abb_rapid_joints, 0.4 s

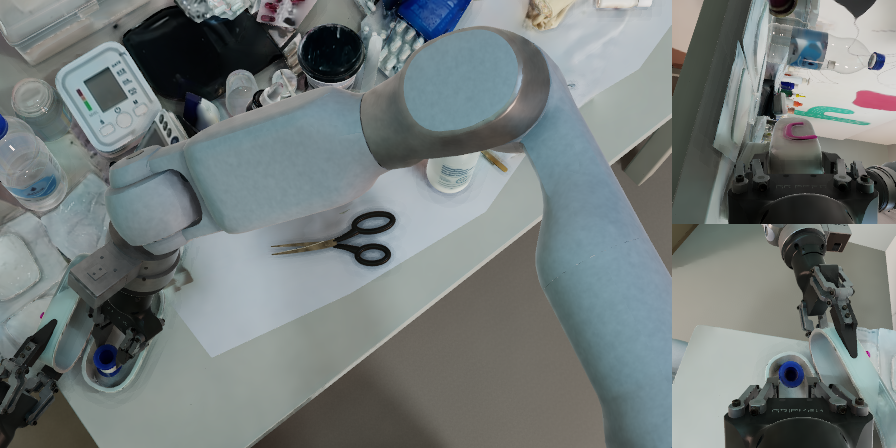R joints -160 -88 89 73 57 -18 -38, 403 181 61, -18 45 -88, 93 36 0, 28. L joints 41 -32 53 -62 -130 34 67, 449 221 71, 52 -85 3, 13 12 98, 62. Camera 101 34 1262, 26 -13 -96, -44 -90 0
T_ROB_R: MoveAbsJ [-159.7,-88.5,88.6,73.3,57.4,-18.4,-37.7], vmax, fine, tool0;
T_ROB_R: g_MoveTo 28.5;
T_ROB_L: MoveAbsJ [40.9,-31.7,52.5,-61.8,-130.1,34.5,66.6], vmax, fine, tool0;
T_ROB_L: g_MoveTo 61.7;

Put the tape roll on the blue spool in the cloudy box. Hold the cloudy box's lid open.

T_ROB_R: MoveAbsJ [-160.7,-89.4,88.2,72.0,57.1,-18.4,-37.7], vmax, fine, tool0;
T_ROB_R: g_MoveTo 0.0;
T_ROB_L: g_MoveTo 20.5;
